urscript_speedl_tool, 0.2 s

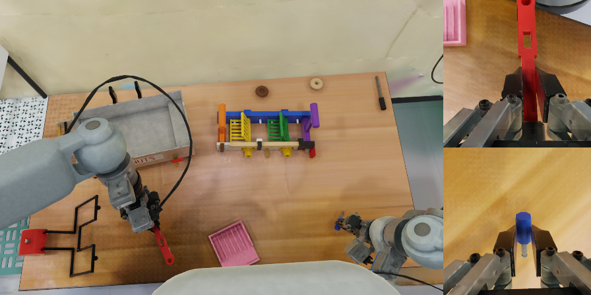R 319 917 154, -23 93 27, -80 -35 50, 15. L -161 842 130, 22 90 -38, -91 5 -42, 12. Camera 965, 0 92 38, 100 0 0

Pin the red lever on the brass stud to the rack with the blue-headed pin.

speedl(in_tool([-0.011, 0.254, 0.103, -0.94, 0.23, -0.47]), a=5) # right
rq_move(255) # right
speedl(in_tool([-0.010, -0.064, -0.162, -0.04, -1.07, 0.57]), a=5) # left
rq_move(255) # left
